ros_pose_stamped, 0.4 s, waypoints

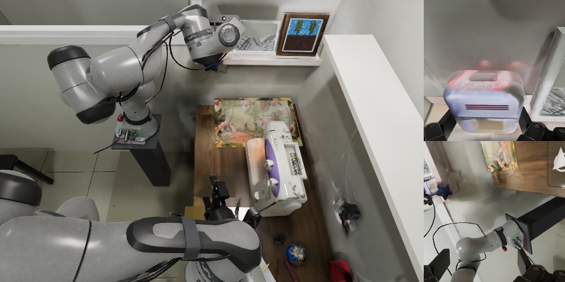R 364 -141 352, -29 86 -41, -25 -48 -84, 88. L 398 517 388, -6 75 -66, 100 5 -4, 81. Camera 376 -380 1064, -1 50 -86, 100 1 0
right_pose: {position: {x: 0.3638, y: -0.1407, z: 0.3523}, orientation: {x: -0.839, y: 0.030, z: 0.193, w: 0.507}}
right_gripper: {position: 0.0881}
left_pose: {position: {x: 0.3980, y: 0.5170, z: 0.3880}, orientation: {x: -0.634, y: -0.655, z: -0.271, w: 0.309}}
left_gripper: {position: 0.0808}

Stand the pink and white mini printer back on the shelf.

right_pose: {position: {x: 0.3639, y: -0.1406, z: 0.3525}, orientation: {x: -0.839, y: 0.030, z: 0.193, w: 0.508}}
right_gripper: {position: 0.0884}
left_pose: {position: {x: 0.3982, y: 0.5211, z: 0.3780}, orientation: {x: -0.635, y: -0.657, z: -0.271, w: 0.303}}
left_gripper: {position: 0.0406}
